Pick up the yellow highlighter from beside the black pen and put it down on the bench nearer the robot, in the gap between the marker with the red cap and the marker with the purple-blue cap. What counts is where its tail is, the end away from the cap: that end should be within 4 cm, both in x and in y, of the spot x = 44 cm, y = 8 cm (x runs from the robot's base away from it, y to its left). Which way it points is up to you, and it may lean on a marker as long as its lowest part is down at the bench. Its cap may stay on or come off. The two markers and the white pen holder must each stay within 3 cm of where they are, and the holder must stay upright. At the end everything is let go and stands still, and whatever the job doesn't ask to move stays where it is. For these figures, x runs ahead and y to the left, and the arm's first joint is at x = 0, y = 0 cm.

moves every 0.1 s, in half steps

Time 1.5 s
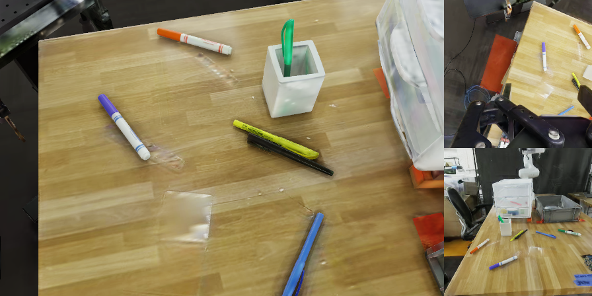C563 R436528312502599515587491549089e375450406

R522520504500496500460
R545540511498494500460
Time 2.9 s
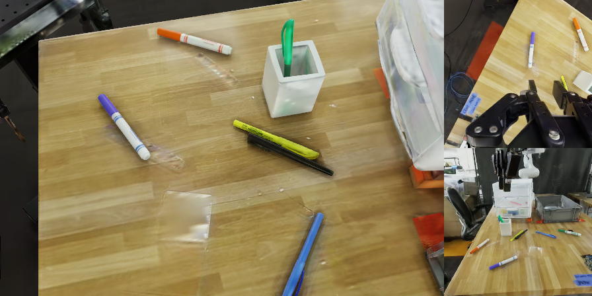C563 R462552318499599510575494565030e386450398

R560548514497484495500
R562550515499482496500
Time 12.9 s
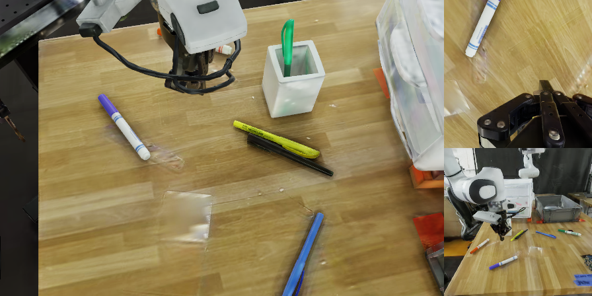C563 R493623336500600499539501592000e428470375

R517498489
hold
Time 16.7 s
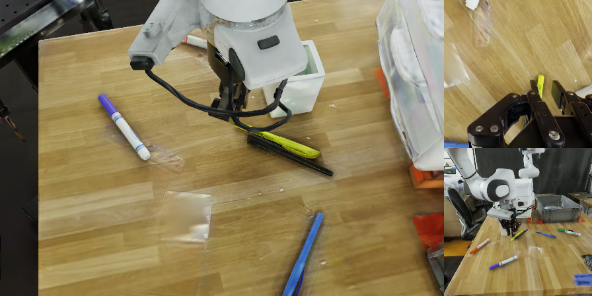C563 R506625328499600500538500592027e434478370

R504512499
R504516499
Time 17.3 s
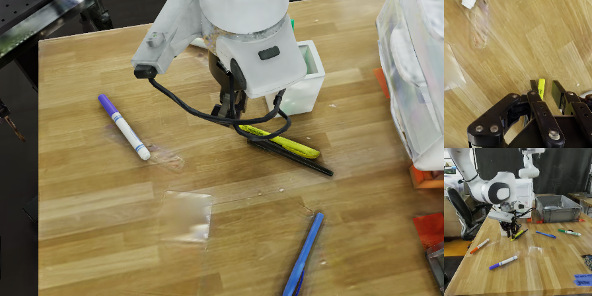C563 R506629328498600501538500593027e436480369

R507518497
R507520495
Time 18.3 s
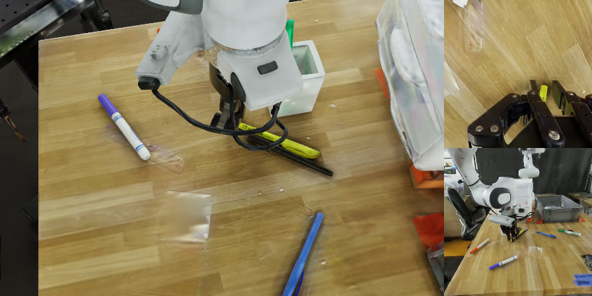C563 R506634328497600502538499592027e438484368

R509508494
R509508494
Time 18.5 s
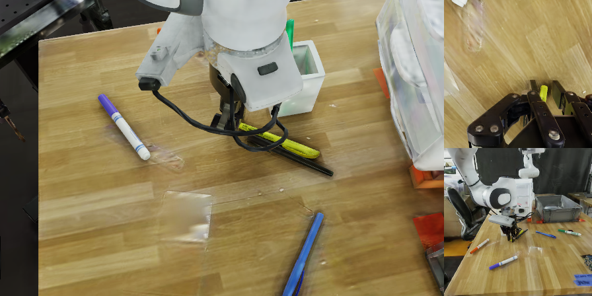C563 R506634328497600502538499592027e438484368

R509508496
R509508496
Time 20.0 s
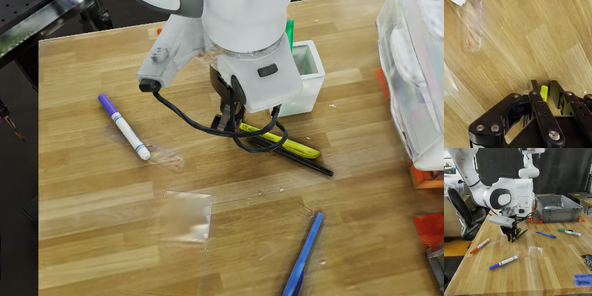C563 R506634328497600502538499592018e438484368

R500498500500500500477
R500500500500500500488
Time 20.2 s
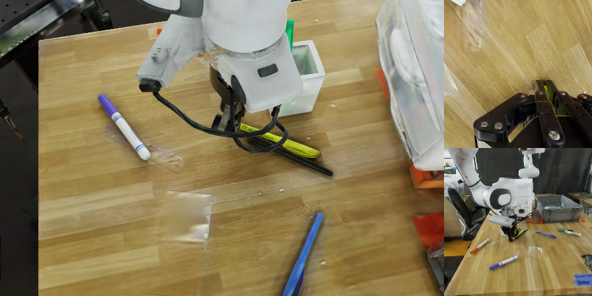C563 R506634328497600502538499592010e438484368

R500500500500500500490
R500500500500500500490
R500500500500500500490
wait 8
R487496505
R473494511498500500490
R460494516
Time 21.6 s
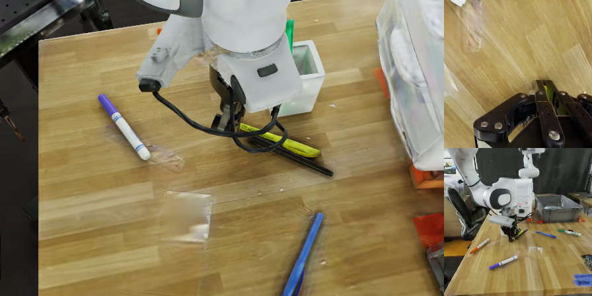C563 R505634328497600502538499592010e438484368

R451494521496498497490
R447494520
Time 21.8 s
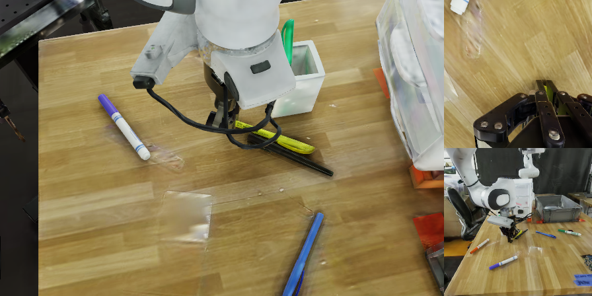C563 R503634330497600502538499593010e437483368

R450494516495498495490
R459494512
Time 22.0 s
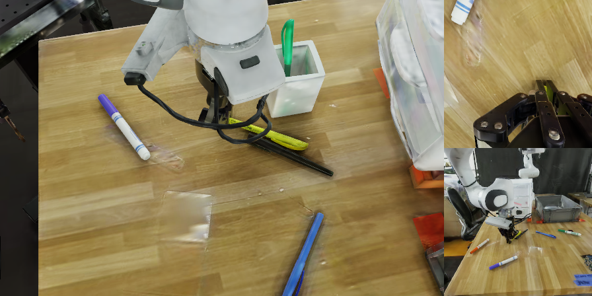C563 R501634331498600502537499593010e437482369

R463494509
R465494509
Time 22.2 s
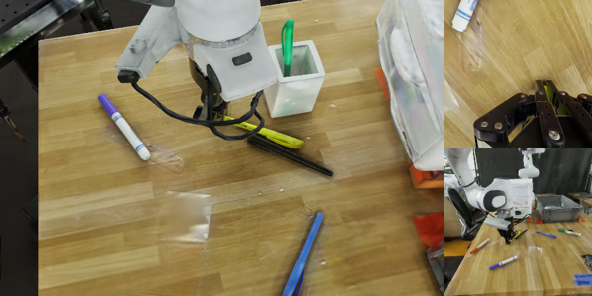C563 R499634331498600502537499593010e436481369

R466496507
R466496507
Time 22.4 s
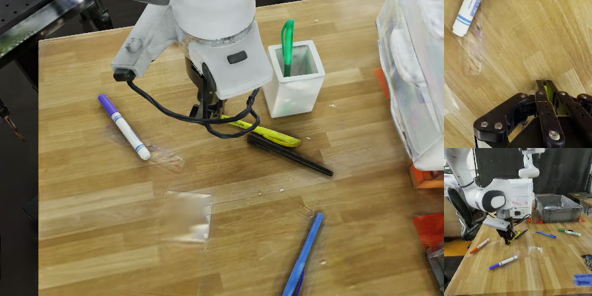C563 R498634332498600501537499593010e436480369

R466496507
R470496506
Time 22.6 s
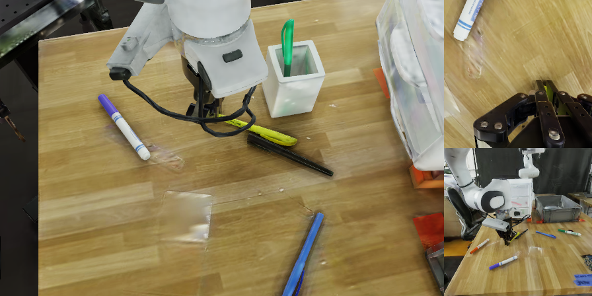C563 R497634332499600501537499593010e435480369

R474496505
R479496502
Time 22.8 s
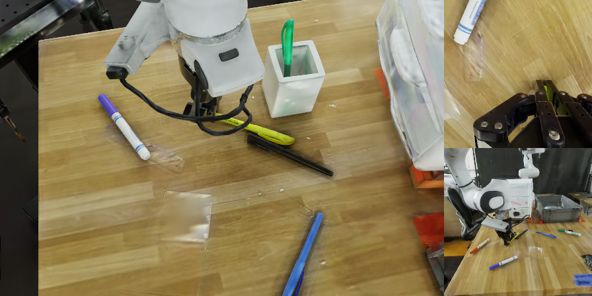C563 R496634333499600501537499593010e435479369

R484496501
R485496501
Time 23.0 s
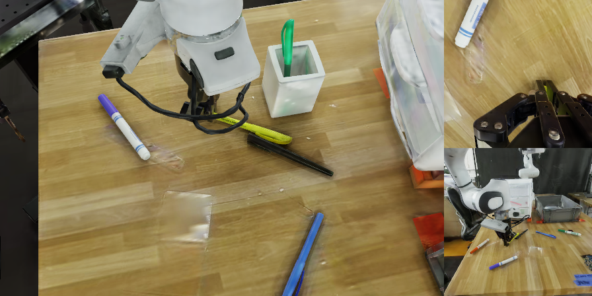C563 R495634333499600501537499593010e434479369

R490496500
R496496499
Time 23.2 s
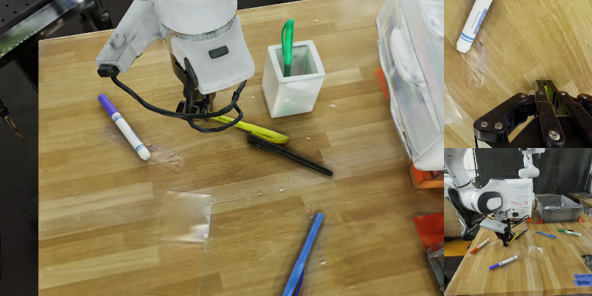C563 R494634333499600501537500593010e434478370

R501496496
R505496495
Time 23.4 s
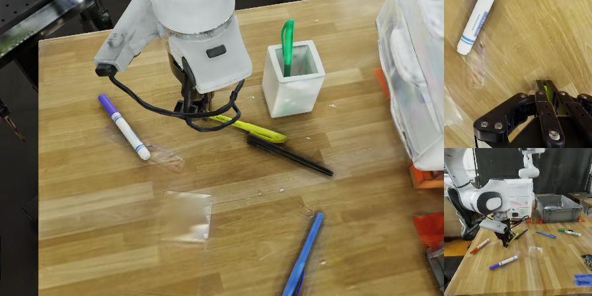C563 R494634333499600501537500593010e434478370

R507496495
R505498497
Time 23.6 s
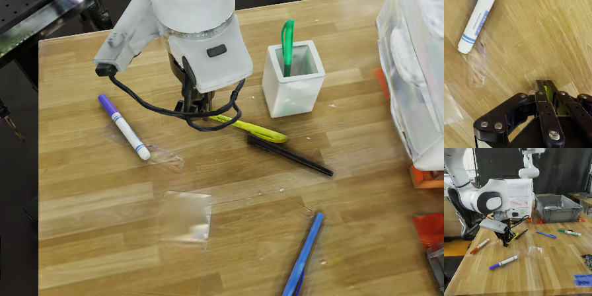C563 R494634333499600500537500593010e434478370

R505498497
R504500499
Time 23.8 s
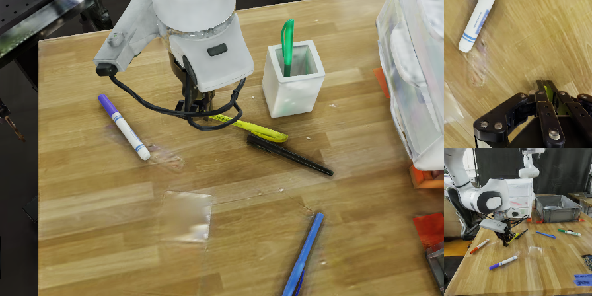C563 R494634333499600500537500593010e434478370

hold
hold
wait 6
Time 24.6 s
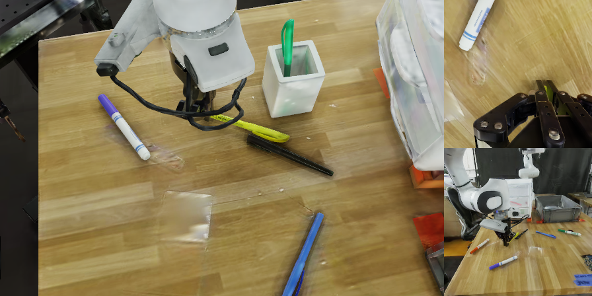C563 R494634333500600500537500593010e434478370

hold
hold
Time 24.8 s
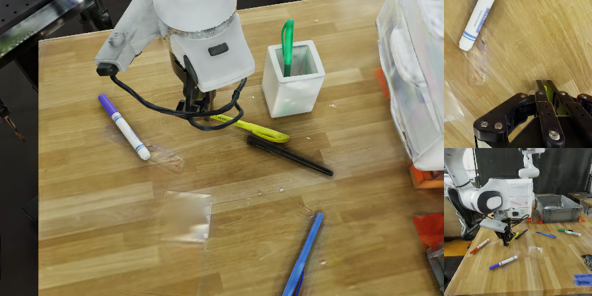C563 R494634333500600500537500593010e434478370

hold
hold
hold
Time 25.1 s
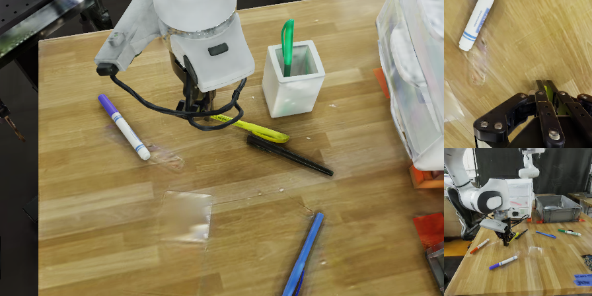C563 R494634333500600500537500593010e434478370

R500502500500500500514
R500502500500500500514
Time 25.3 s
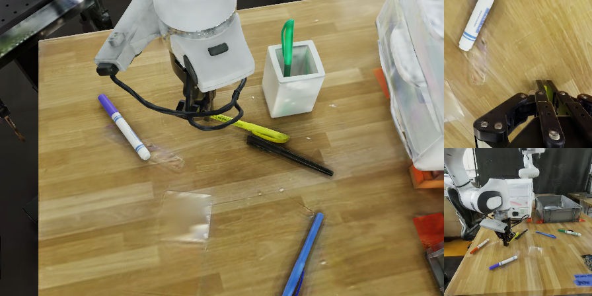C563 R494634333500600500537500593015e434478370

R500502500500500500514
R500502500500500500505
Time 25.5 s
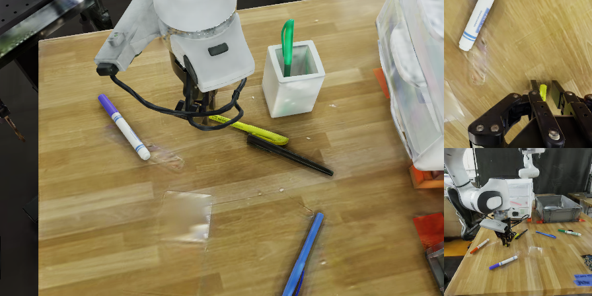C563 R494634333500600500537500593024e434478370

hold
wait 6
R518494493
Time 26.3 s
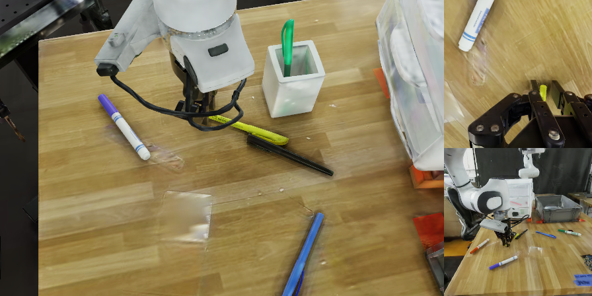C563 R494634333500600500537500593024e434478370

R533486486
R531486488
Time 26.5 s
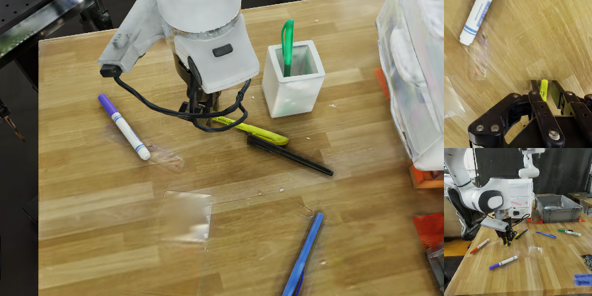C563 R496633331500600499537500593024e434478370

R535490489
R534496493
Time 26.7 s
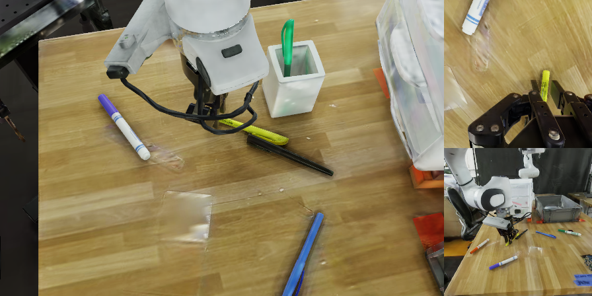C563 R499632330501600499537500593024e434479369

R534500495
R527502497
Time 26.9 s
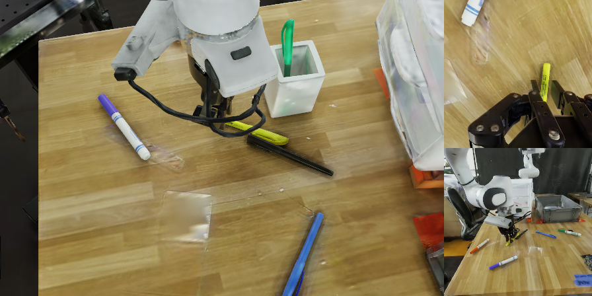C563 R501631329501600499537500593024e435479369

R525504499
R520504500
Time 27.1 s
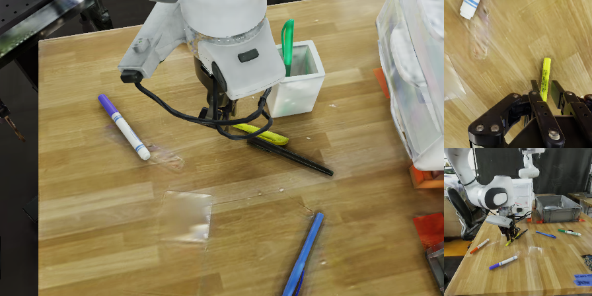C563 R503632328501600499537500593024e436480369

R518504502
R516506501
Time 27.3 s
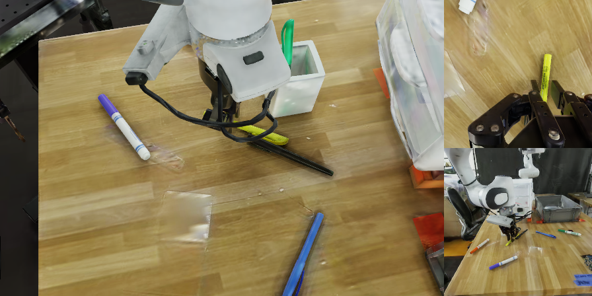C563 R504632328501600499537500593024e436481369

R514508503
R509508504
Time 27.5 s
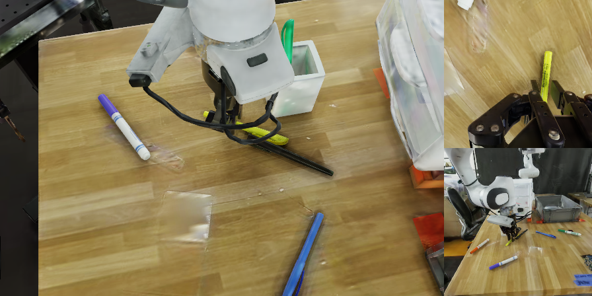C563 R505632328501600499537500593024e437482368

R507508504
R505508505
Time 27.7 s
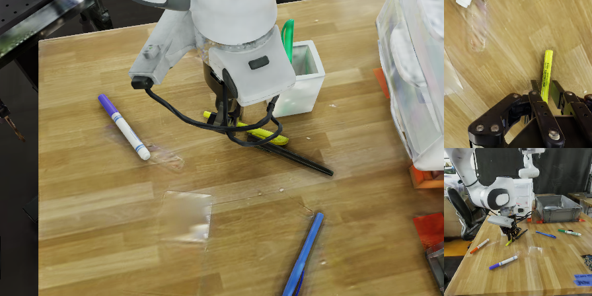C563 R505633327501600499537500593024e437482368

R505506505
R503506507
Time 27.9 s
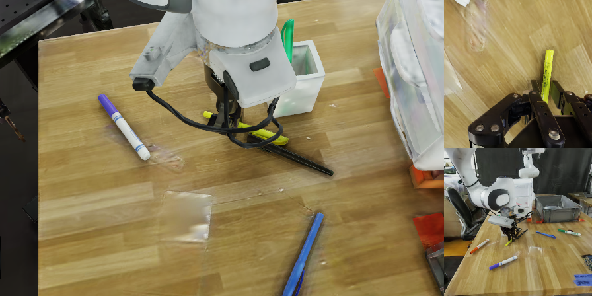C563 R505634327501600499537500593024e437483368

R503504507
R503502507
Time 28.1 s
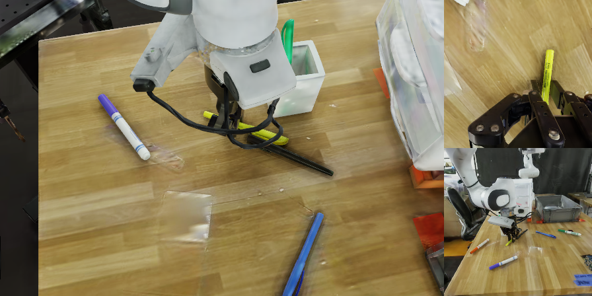C563 R505634327500600500537500593024e438483368

R503500507
R503500507
R503500507
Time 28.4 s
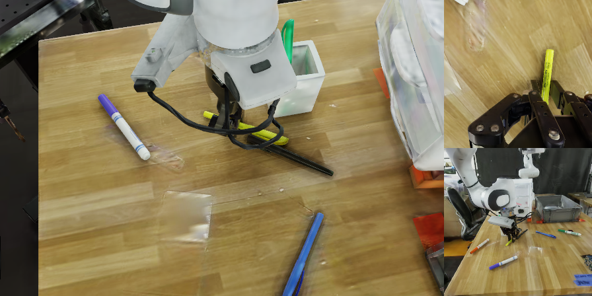C563 R506634328500600500537500593024e438483368

R501500506
R501500504
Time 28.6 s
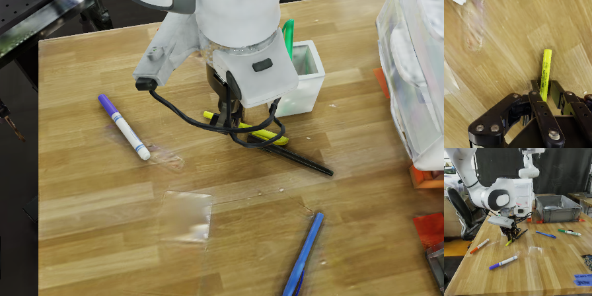C563 R506634328500600500537500593024e438483368

hold
hold
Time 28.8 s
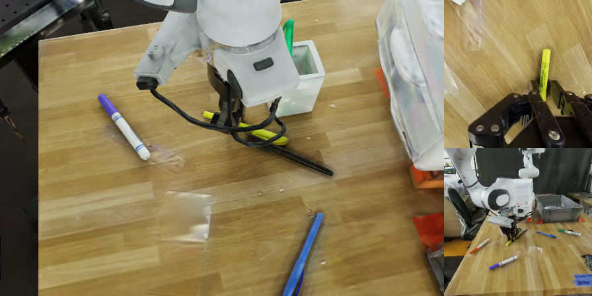C563 R506634328500600500537500593024e438483368

hold
hold
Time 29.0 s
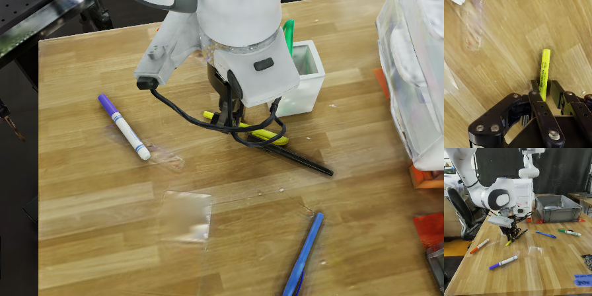C563 R506634328500600500537500593024e438483368

R498500500500498500476
R498500500500498500476
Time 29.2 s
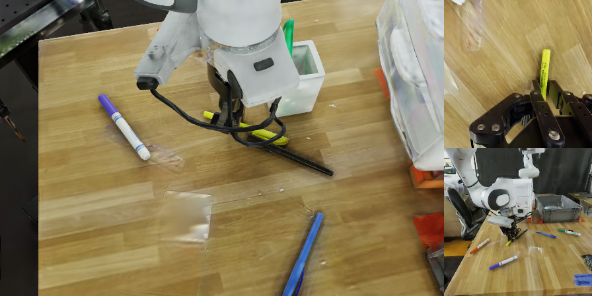C563 R506634328500600500537500593016e438483368

R498500500500498500479
R498500500500498500490
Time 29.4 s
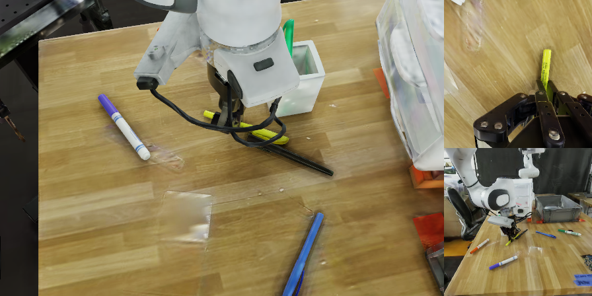C563 R506634328500600500537500593010e438483368

R498500500500498500490
R498500500500498500490
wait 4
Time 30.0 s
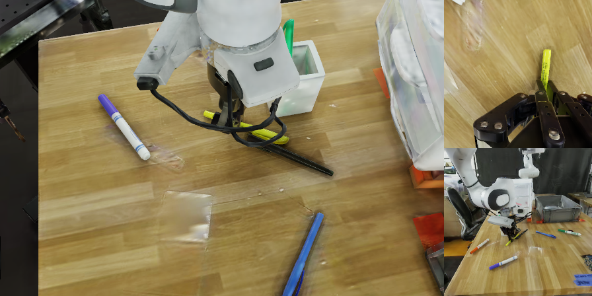C563 R506634328500600500537500593010e438483368

hold
hold
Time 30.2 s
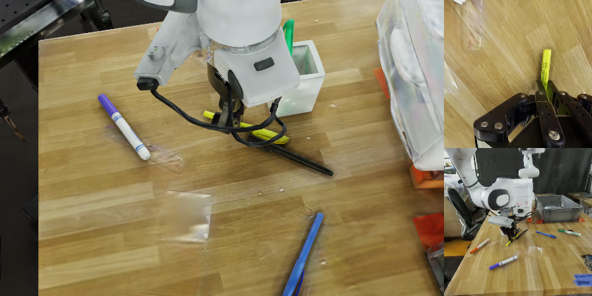C563 R506634328500600500536500593010e438483368

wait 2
R493476503
R491454506
R467446524
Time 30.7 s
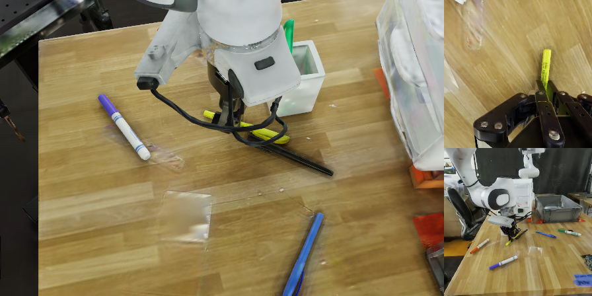C563 R506633328500600500536500593010e437482369

R445442542
R433448550
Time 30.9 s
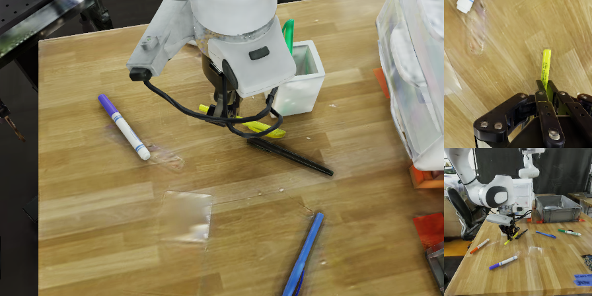C563 R503631330499600500536500593010e435480370

R428464555
R434478554
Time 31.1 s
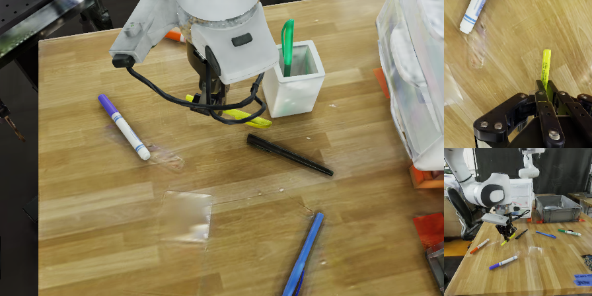C563 R498629333498600501536500593010e433476371

R443488550
R452492545
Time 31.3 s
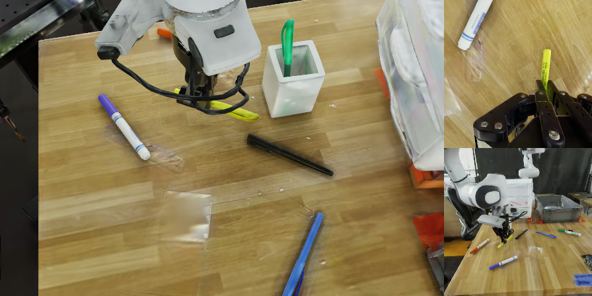C563 R494630336498600501536500593010e432475372

R468498534
R480502527497502495490
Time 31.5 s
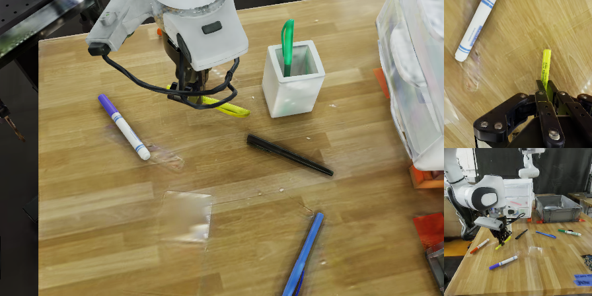C563 R491631338498600501535500594010e431474373

R488502520497502495490
R495498513497504495490
